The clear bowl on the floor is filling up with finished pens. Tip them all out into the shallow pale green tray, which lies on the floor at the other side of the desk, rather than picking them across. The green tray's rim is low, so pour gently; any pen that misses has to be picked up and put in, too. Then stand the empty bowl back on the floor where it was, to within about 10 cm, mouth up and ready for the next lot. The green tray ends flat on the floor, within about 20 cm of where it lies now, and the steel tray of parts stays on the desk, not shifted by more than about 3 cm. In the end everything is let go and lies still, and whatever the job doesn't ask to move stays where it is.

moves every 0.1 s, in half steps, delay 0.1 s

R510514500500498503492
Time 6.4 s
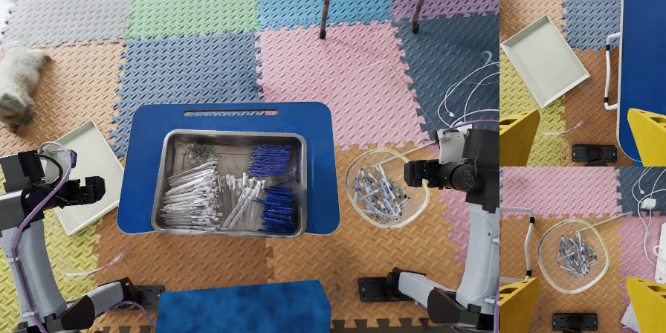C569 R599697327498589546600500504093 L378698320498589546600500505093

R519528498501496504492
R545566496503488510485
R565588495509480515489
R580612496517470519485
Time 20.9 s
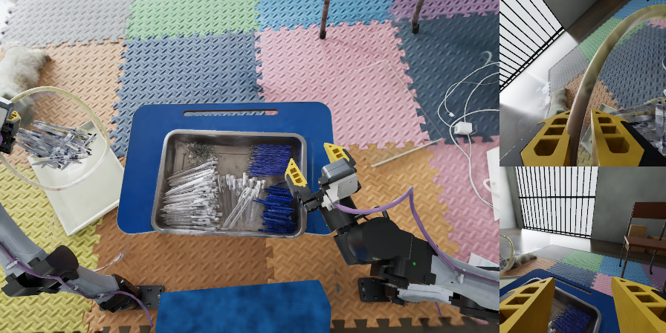C569 R517636314460492591592491539059 L341670360505543590579554471012

R503496500 L411588581507528542490
L410592580509526541490
L407592579510526543490
R502496499 L412584576512524541490
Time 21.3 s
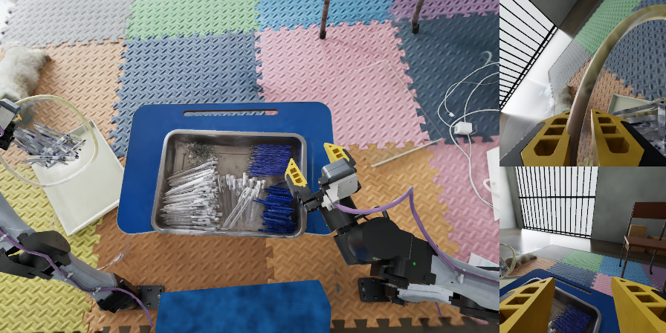C569 R517636314460492591592491539059 L328686369506546589569562463012

L414576572513522543490
L428552563516520541490
L442530555519520538490
L459504542520518533490
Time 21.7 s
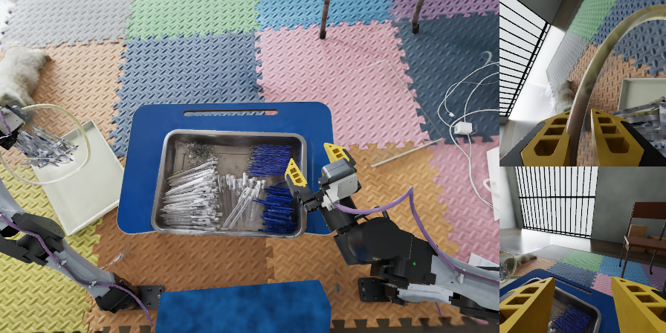C569 R517636314460492591592491539059 L313707379506549587557570457012

L473490534519516528490
L487480525517512519490
L494474522515512516490
L497476520514510512490
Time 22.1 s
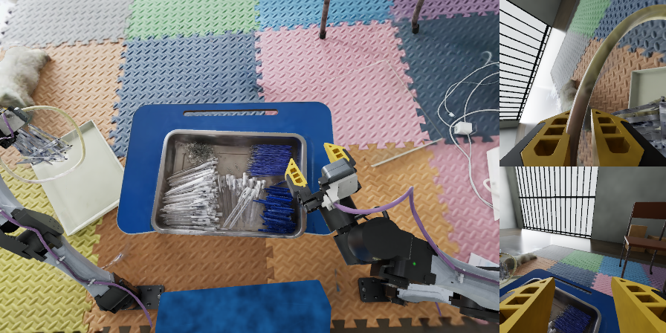C569 R517635314460492591592491539059 L310708381505548588552574457012

L498478517513510510490
L499486516512510509490
L499486516512508509490
L498488514509508508490
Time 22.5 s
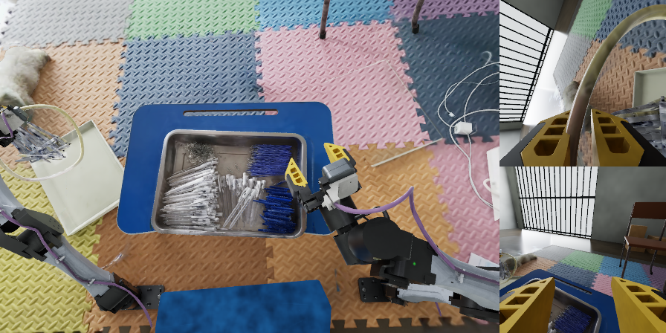C569 R517635314460492591592492539059 L310707382506545589549577458012

L497490510508504507490
L499494506504502505490
hold
hold
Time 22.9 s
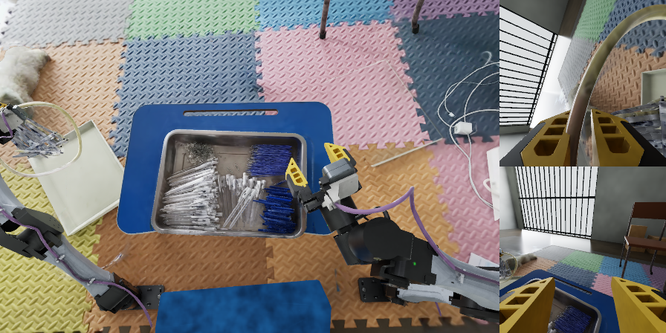C569 R517635314460492591592492539059 L309705383506542591545580460012

L502504499
hold
L502504499
hold
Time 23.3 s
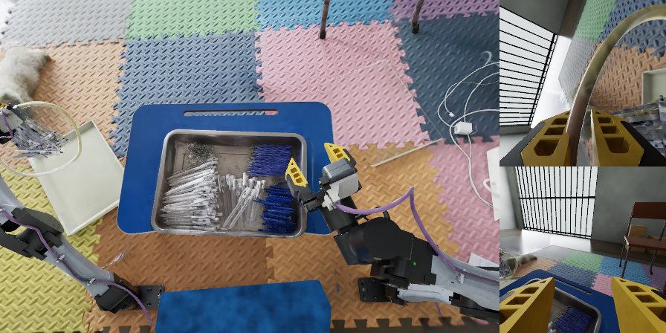C569 R517635314460492591592492539059 L309705383506542591545580460012

hold
hold
hold
hold
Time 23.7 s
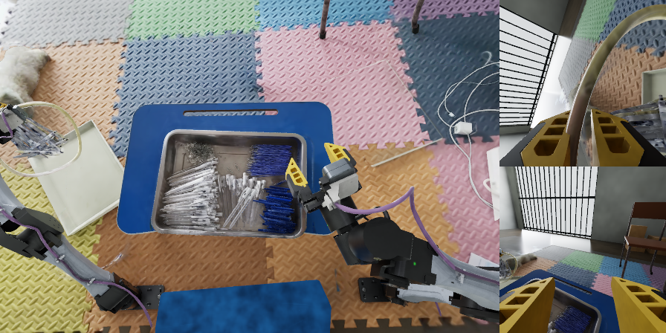C569 R517635314460492591592492539059 L309705383506542590545580460012

hold
hold
hold
hold
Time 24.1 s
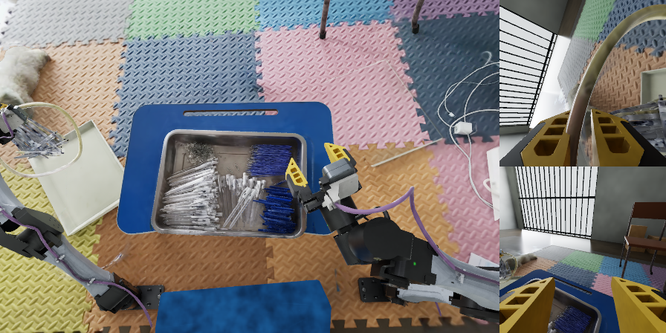C569 R517635314460492591592492539059 L309706383506542590546579459012

L500500497503500500490
L502500496504500502490
L505500494509500505490
L509480488517500512490
L510458487526500520490
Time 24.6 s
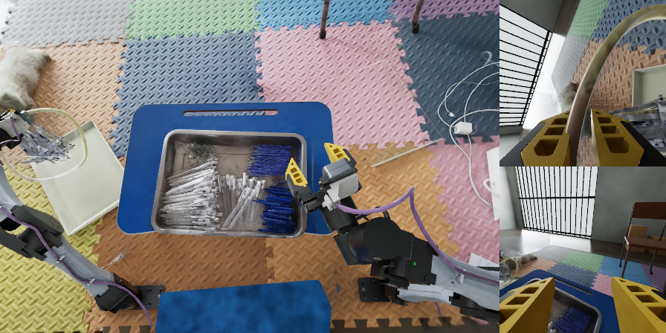C569 R517635314460492591592492539059 L310718383508546588549576456012

L507442489532500526490
L504438492536500527490
L502444493535500526490
L502450493533500523490
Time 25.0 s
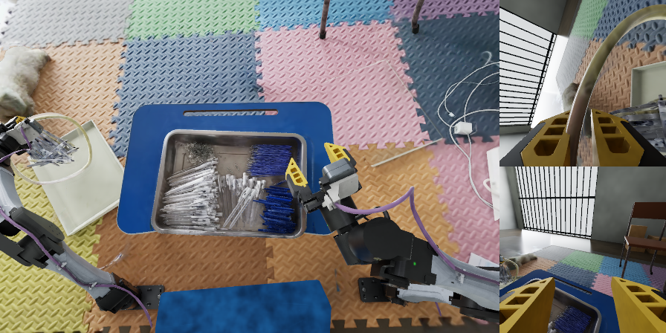C569 R517635314460492591592492539059 L312720380505539592543583463012

L502450493530500520490
L503442490530500520490
L504432489530502520490
L504424489530502520490
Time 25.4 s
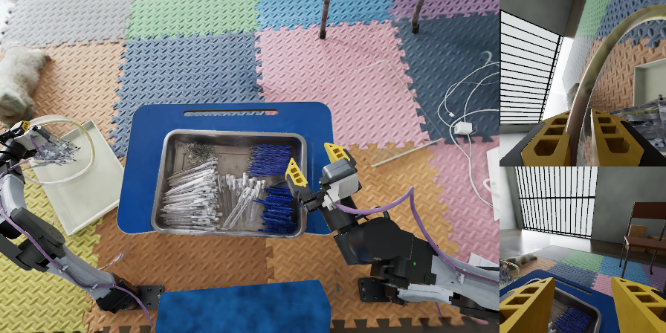C569 R517635314460492591592492539059 L313723379503534594539586468012

L504422489527502519490
L503426488526500518490
L503432485525500516490
L503438485524500514490
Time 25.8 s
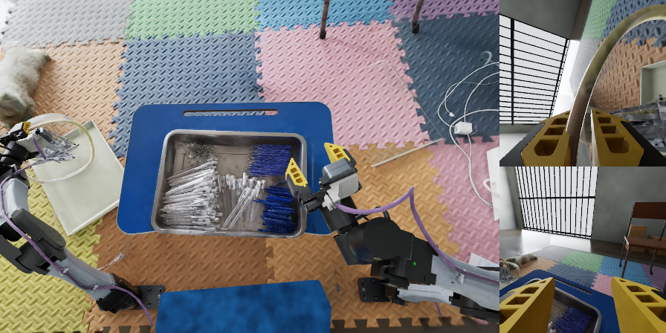C569 R517635314460492591592492539059 L314722379502527596534590474012

L503438485522500516490
L503438485522500516490
L504436482523500517490
L504434482523500517490
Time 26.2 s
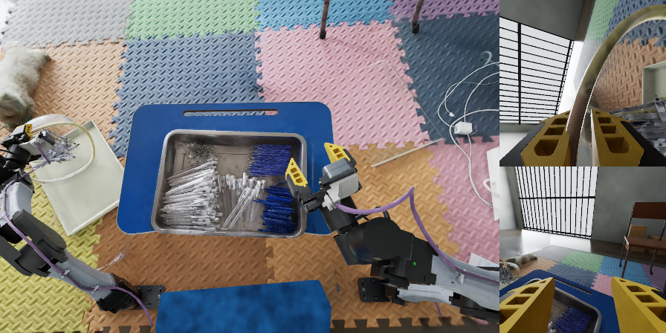C569 R517635314460492591592492539059 L315722377501523597532592478012

L504432482523500517490
L504432482525500516490
L505432481525500516490
L505434481523500517490
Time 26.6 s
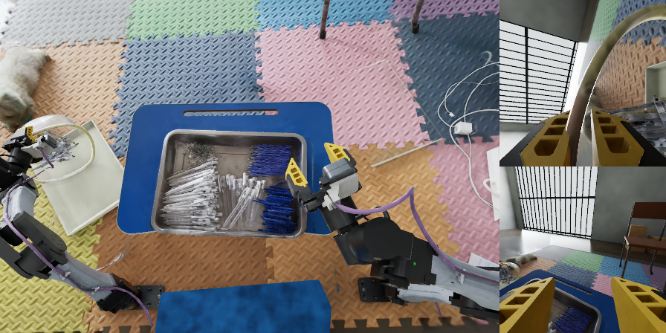C569 R517635314460492591592492539059 L317721375501518598529594482012

L505434481523500517490
L507432479523500517490
L506434478523500517490
L507434477523498517490
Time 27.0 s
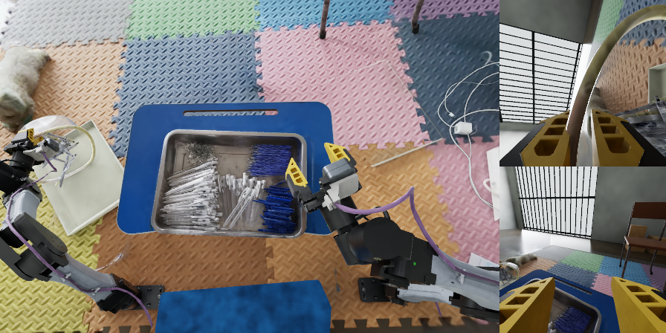C569 R517635314460492591592492539059 L318720373501513599525596487012

L507436477523498517490
L507438477523498517490
L506438478523498517490
L506440478523498517490
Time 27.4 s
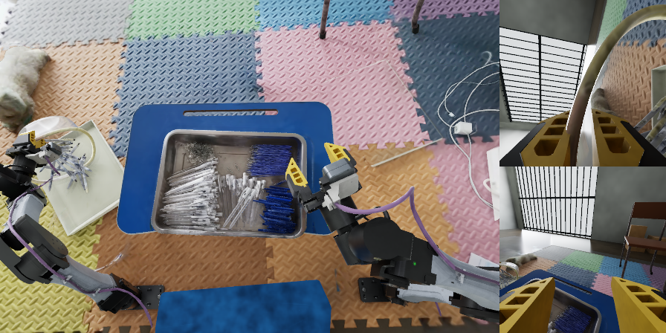C569 R517635314460492591592492539059 L320719371501508600522597492012

L507442477523498517490
L508444474522498516490
L508444474522498516490
L509446473522498516490
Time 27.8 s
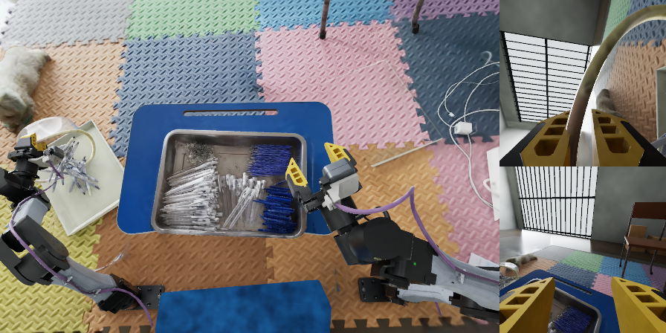C569 R517635314460492591592492539059 L322719369501503600518598497012

L511446471523498517490
L511450469523498517490
L513450467526498518490
L515450463527496519490
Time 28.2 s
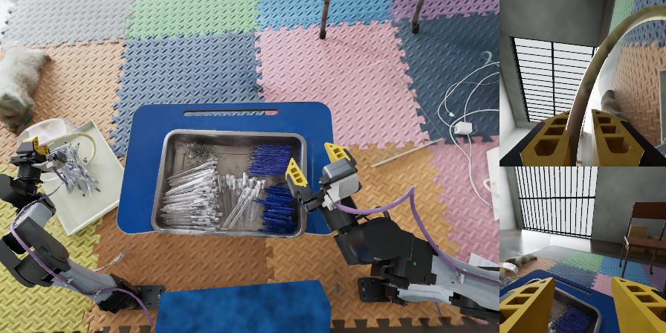C569 R517635314460492591592492539059 L325718365501496600513599504012

L518452458529496521490
L518426461532496521490
L513400465534498524490
L506370475532496521490
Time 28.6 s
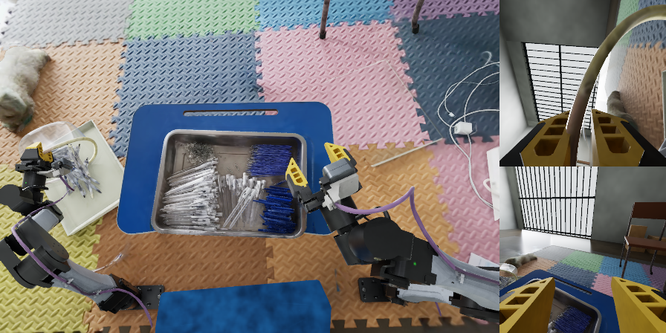C569 R517635314460492591592492539059 L328717361502490599509599510012

L501356482526496518490
L497366487520496513490
L489382493515496509490
L485424497507494502490
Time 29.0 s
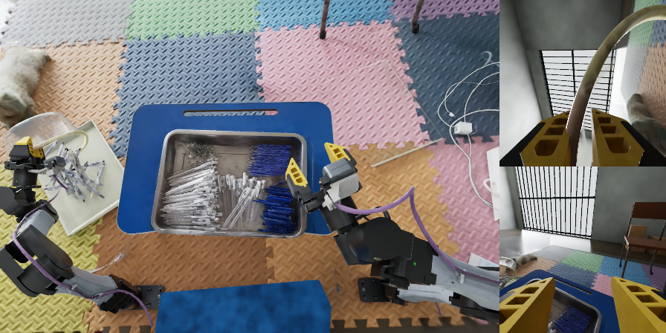C569 R517635314460492591592492539059 L330701359504479598499598521012

L483462501502494496490
L481486502497494492490
L480490503497494492490
L481486502498494494490
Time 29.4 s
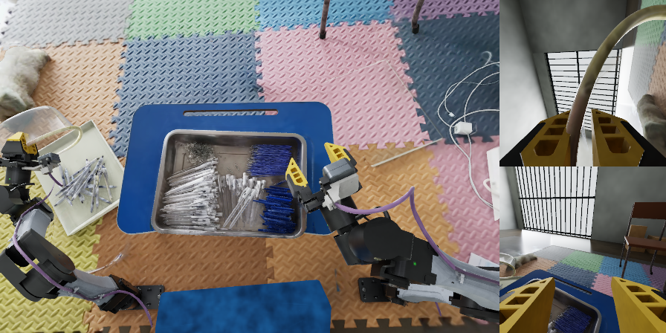C569 R517635314460492591592492539059 L330696359505477597498597523012

L483484501501494494490
L483482498502494496490
L486484498503494498490
L489486499
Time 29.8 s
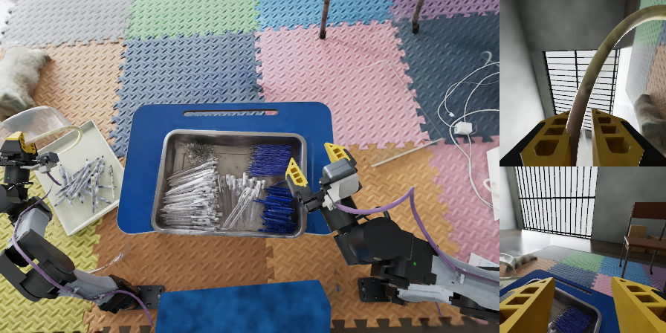C569 R517635314460492591592492539059 L329695359504478597499598522012

L493490498
L496492498
L497496500
hold
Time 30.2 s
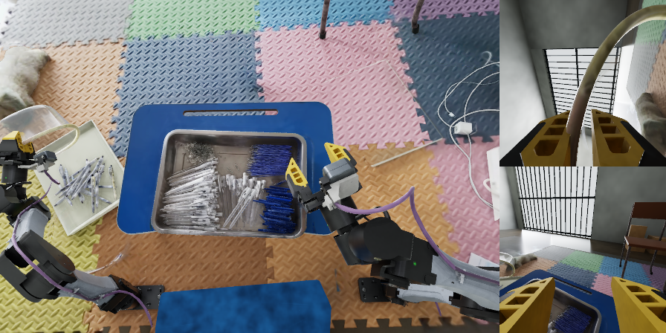C569 R517635314460492591592492539059 L328694359502477597500597523012

hold
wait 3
L504488499
L509476498499502498490
L527444492497502490490
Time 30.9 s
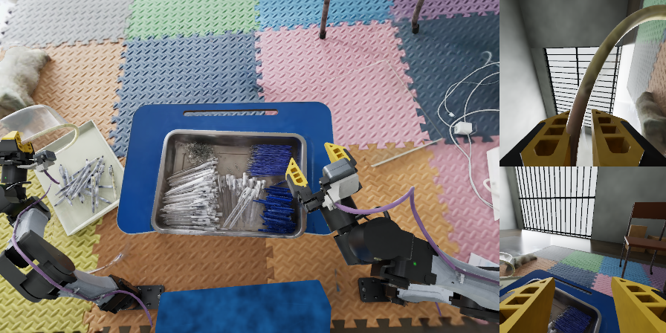C569 R517635314460492591592492539059 L328694359502477597500597523012

L543416487495504481490
L567390479492504471490
L584380478489506460490
L594390478485506451490
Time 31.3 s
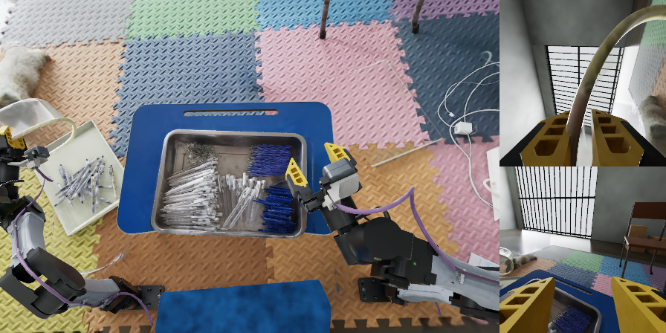C569 R517635314460492591592492539059 L337673354501475597507597525012

L588408480479506443490
L578426483475504438490
L572436485473502435490
L575446485471502436490
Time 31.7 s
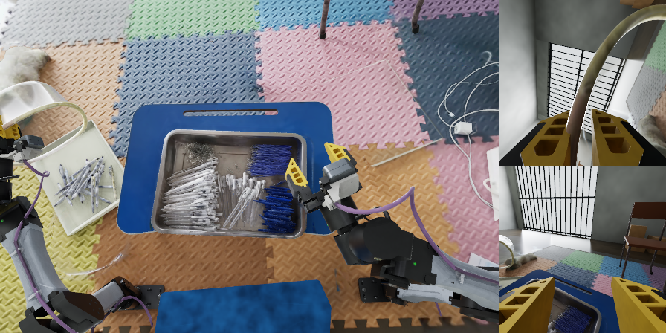C569 R517635314460492591592492539059 L354648348501476597527593523012

L581452483471502436490
L592466482468504436490
L599480481467504434490
L612506484463506435490
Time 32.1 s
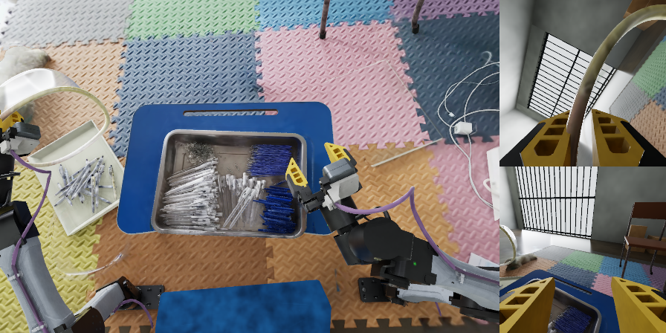C569 R517635314460492591592492539059 L370633343500480598548586517012

L616528486460506435490
L623550489457506437490
L624558490456506440490
L628564492458504442490
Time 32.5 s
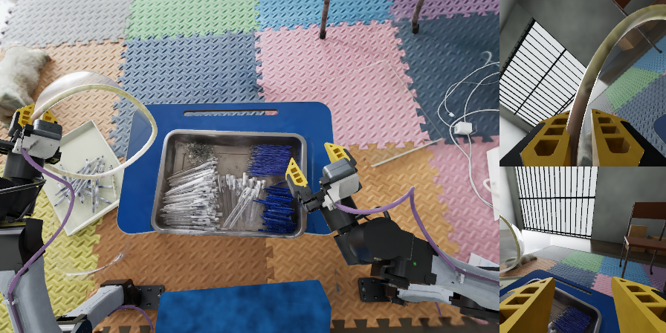C569 R517635314460492591592492539059 L395629337507492599572569500012

L632566497457502445490
L638570502458500446490
L645572504458498449490
L651572499460496452490
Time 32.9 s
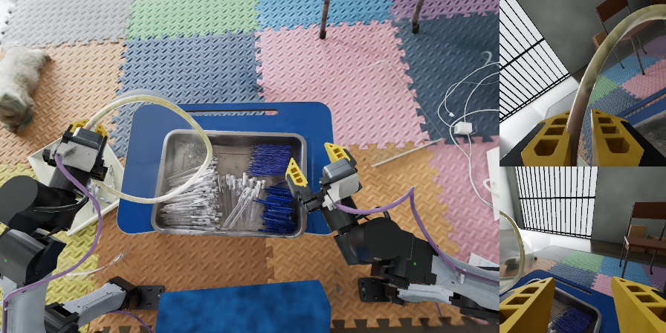C569 R517635314460492591592492539059 L421634331518506598587546481012

L656566493463496453490
L648564489467494454490
L643562485471494459490
L621558490476492466490
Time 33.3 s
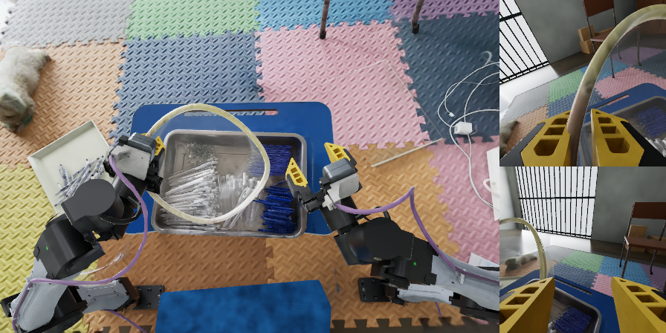C569 R517635314460492591592492539059 L447641326525517595593523471012

L605552492481494472490
L576544497484494479490
L557536499489494486490
L540526502493496491490
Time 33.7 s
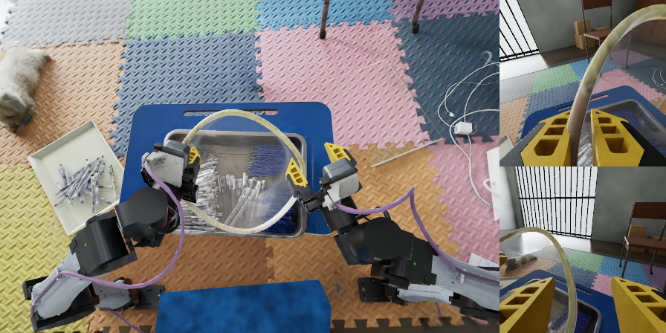C569 R517635314460492591592492539059 L461647323527522594595508471012

L529524505495498496490
L528522506
L529522508
L531524507
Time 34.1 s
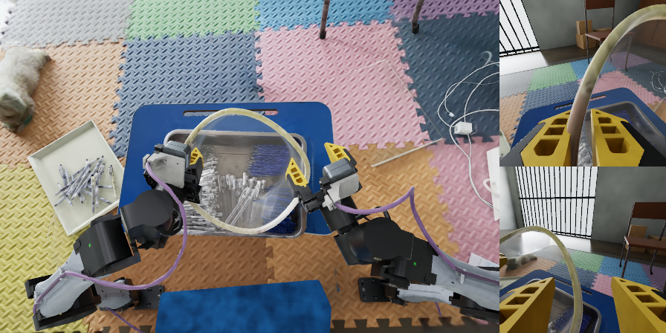C569 R517635314460492591592492539059 L461647323526522594596504473012

L531524507495502504490
L528524506495502504490
L521516504
L508506501
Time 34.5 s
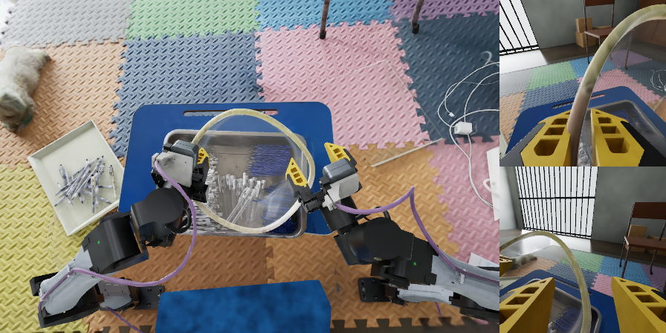C569 R517635314460492591592492539059 L465650324525524594596505473012

hold
L498496497
L498496497
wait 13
R495520514489502496496
R492542529477502493500
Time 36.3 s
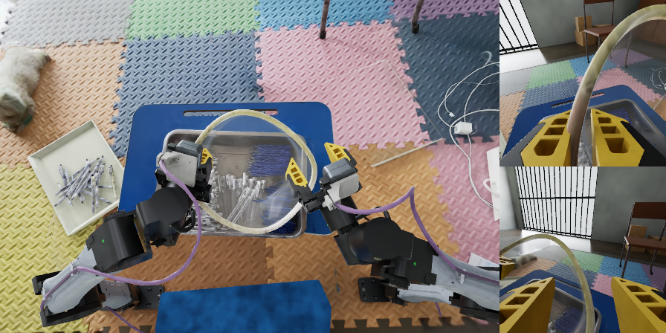C569 R517635314460492591592492539059 L465650324525524594596505473012

R483576546459504486487
R470616566444504477489
R461632561442500471494
R462634549445498472500
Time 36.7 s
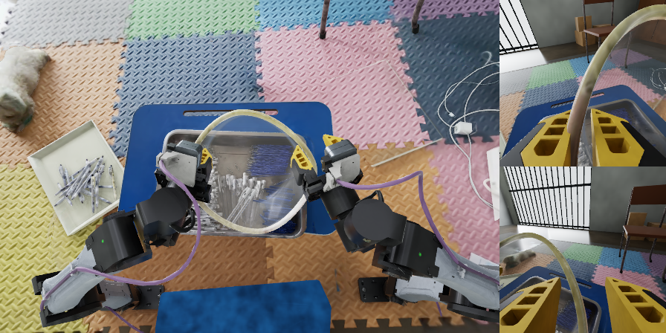C569 R518638321464505593593498536046 L465650324526524594596505473012

R476606524460496478500
R489572511473498485500
R495546504484498489460
R494530505491500495460
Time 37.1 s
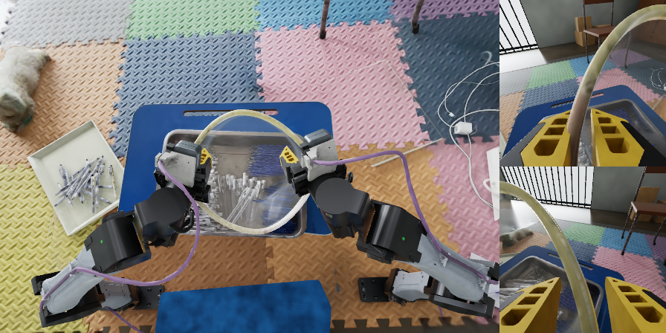C569 R515649325464524590592496538034 L465650323526524594596504473012

R493526508492500496477
R497526510494502495486
R497524510495502494486
R497524510495502494486
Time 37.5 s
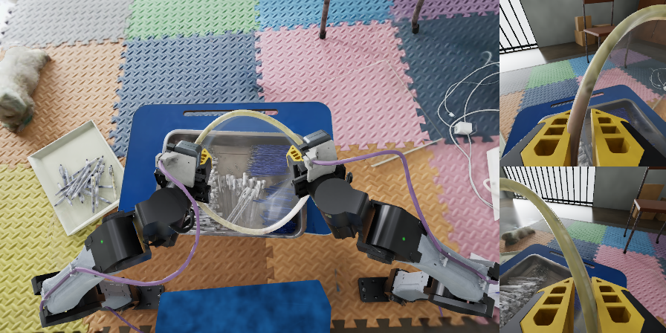C569 R514650324463525589592497539014 L465650323526525593596504473012

R499522508495502494490 L498484494510500497534
R499520508495504494490 L497468487521500494534
R499514506 L495448474535500490540
R494492495 L494440472547498492516
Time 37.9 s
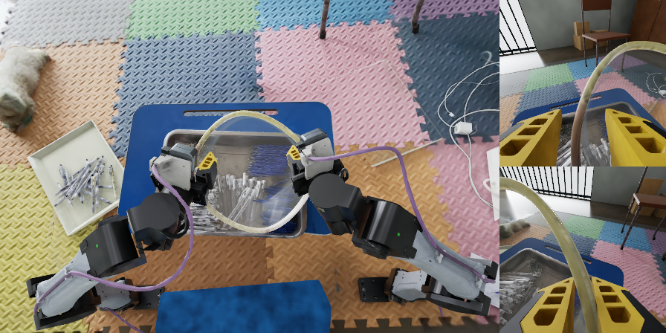C569 R515655326466531589592492538014 L464646321529518594596501470047

R513468490504498515490 L491440479546494495508
R528460491501498517490 L486438485544492494500
R570462496493500521490 L451486505517488502500
R612462502487500525490 L415542520490488510500
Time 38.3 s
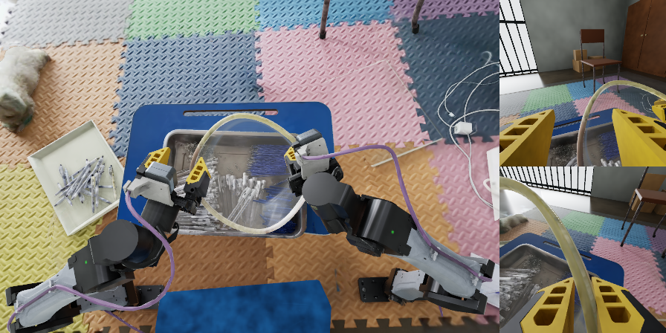C569 R515657327467534588592492538014 L461635315531495595595500469059

R662466504478504530490 L392594530466486519500
R684478496473502531490 L387634534450490524500
R684508489468500524490 L404666529438494528500
R666536486466496519490 L416688529428498531500
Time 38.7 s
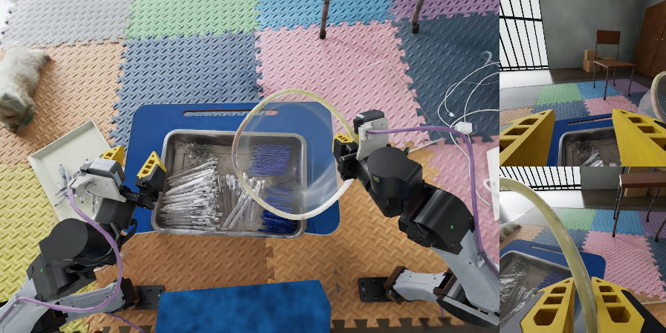C569 R543653332472539587596508528014 L437636317521500598598494479059

R645558484467492513490 L421698526420498531500
R630566485473488511490 L416698519415498528500
R622570484479484509490 L413694512413498522500
R615564485488482507490 L411688503412498517500
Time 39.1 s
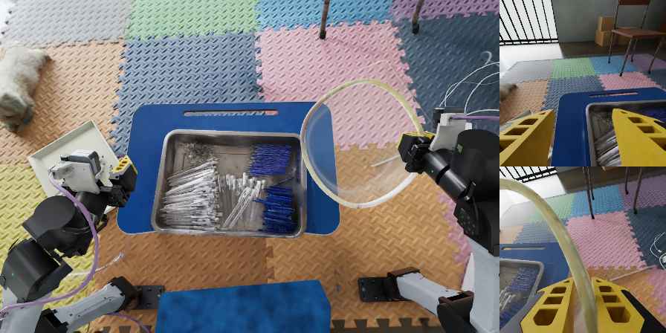C569 R578663334482554582598520509014 L417654321511528595599497490059

R604572488492480503490 L411682496413498512500
R595582492496478501490 L411678493413500509500
R579604497496474498490 L411678496412502507500
R569616505499472496490 L411678496411502503500
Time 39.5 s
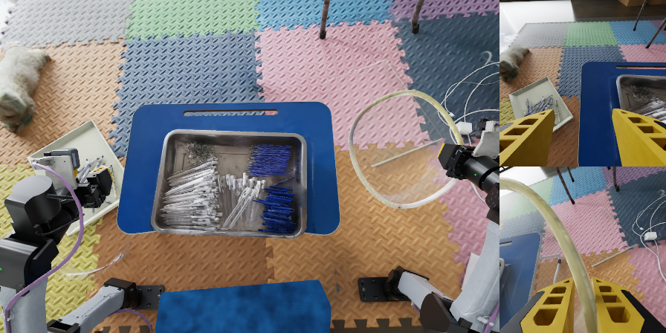C569 R606682332486565575597525496014 L394673321497559581600499504059

R552630518498468491490 L421662493417506501500
R544636527499466488490 L430648491424506496500
R531646534497466487490 L455620487438510495500
R527656535496468485490 L473594481451510492500
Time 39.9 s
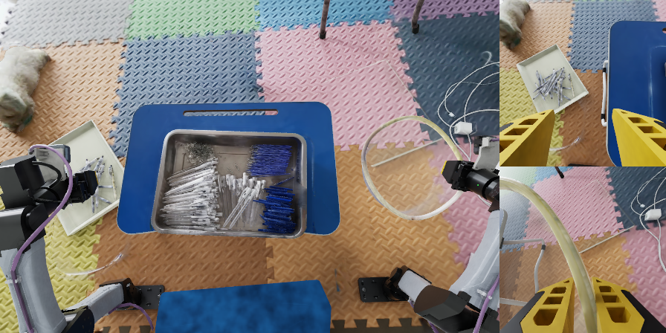C569 R615705332481573566597526500014 L381688322493579561600502509059

R517662532495470484490 L493570481464510493500
R514664532495472484490 L501560484469508493500
R509652531497476482490 L505554486473506491500
R502638529501478484490 L504554489473506491500
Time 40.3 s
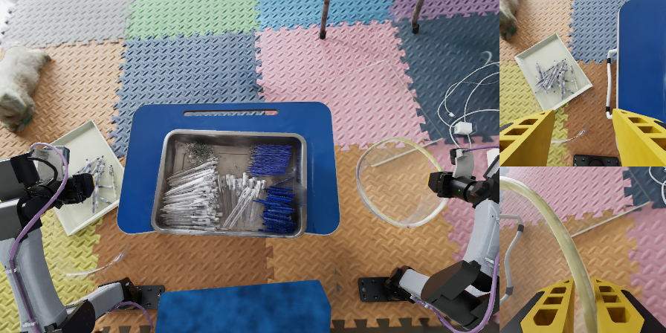C569 R618735333477580555597524505014 L378692321494583556600503507059

R496606528506480485490 L504554489474504492500
R494580525510482490490 L503552490474504492500
R494552525511484491490 L503546490477502493500
R492534522511486494490 L501532492484502495500
